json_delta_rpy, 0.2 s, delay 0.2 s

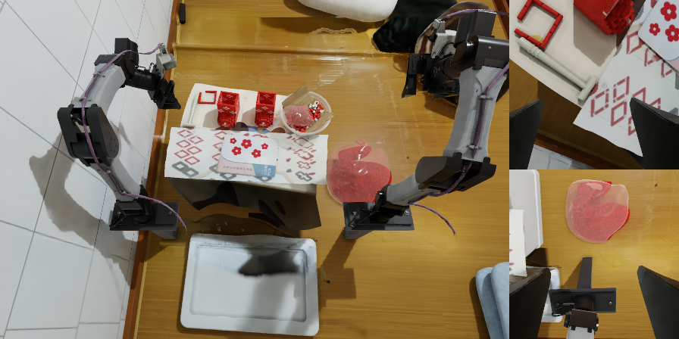R 271 -445 304, 47 1 -89, -1 -100 -2, 87. L 374 301 154, 23 -71 -67, -87 -46 20, 87. Camera -240 6 991, 38 2 -92, 0 -100 -2

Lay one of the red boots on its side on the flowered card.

{"left": {"position": {"x": 13.8, "y": -17.7, "z": -16.1}, "rotation": {"roll": -2.4, "pitch": -2.3, "yaw": -6.7}}}
